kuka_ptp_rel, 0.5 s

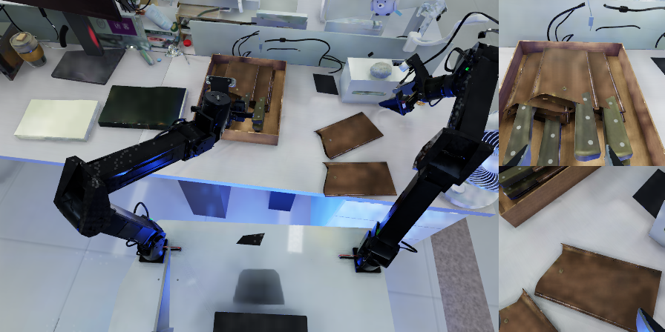R joints -27 111 119 -91 -49 -69, 398 -350 233, 36 63 -69, 74 -64 -19, 87. L joints -37 78 54 2 -26 -13, 382 106 215, 91 -16 -39, -15 -99 5, 48. Camera -193 24 847, 50 2 -87, 4 -100 0

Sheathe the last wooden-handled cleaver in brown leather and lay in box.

R: GRIP(87.8)
L: PTP_REL {A1 -0.18, A2 -0.11, A3 0.45, A4 -0.73, A5 -0.28, A6 -0.31}
L: GRIP(47.8)
